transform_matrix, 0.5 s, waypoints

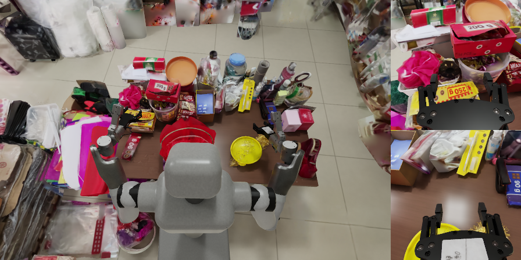R 432 -341 209, 83 25 -50, 25 -97 -7, 55. L 464 330 267, 93 -26 -27, -27 -96 -1, 70. Camera -163 2 1239, 47 0 -88, 2 -100 1
right matrix: 0.503 0.249 0.828 0.432 0.066 -0.966 0.250 -0.341 0.862 -0.071 -0.502 0.209; gripper: 0.055
left matrix: 0.256 -0.272 0.928 0.464 -0.078 -0.962 -0.261 0.330 0.963 -0.005 -0.268 0.267; gripper: 0.070

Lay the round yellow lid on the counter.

right matrix: 0.755 0.212 0.620 0.383 0.079 -0.969 0.235 -0.361 0.651 -0.128 -0.749 0.139; gripper: 0.037
